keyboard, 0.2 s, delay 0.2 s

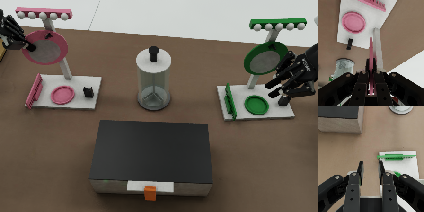R 304 544 456, -60 80 -4, -4 2 100, 28. L -370 544 613, 46 87 17, -33 0 94, 6. Camera 733, 1 81 59, 100 -1 0

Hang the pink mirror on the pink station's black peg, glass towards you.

R> a21 s16 l2 x1 L> x6
